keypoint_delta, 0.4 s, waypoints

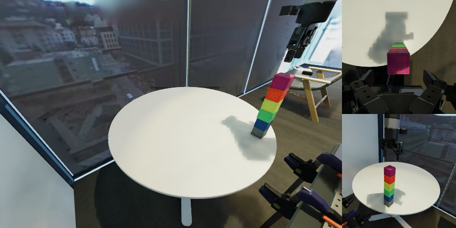R 448 121 511, 0 100 0, 82 1 58, 84. Camera 505, -2 57 82, 100 4 0

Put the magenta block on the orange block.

done
